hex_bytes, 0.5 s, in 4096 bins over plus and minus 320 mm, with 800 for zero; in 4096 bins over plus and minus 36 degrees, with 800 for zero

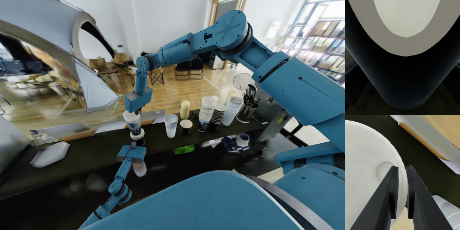R -198 408 505, -29 94 17, 58 3 81, 8. L -220 621 469, 11 17 98, 99 0 -11, 67. Base. Head -23 40. Camera 645, 0 64 77, 100 -1 0

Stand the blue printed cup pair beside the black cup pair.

8357FB77A7FB811803EF88008008008008008001D8800800800800800
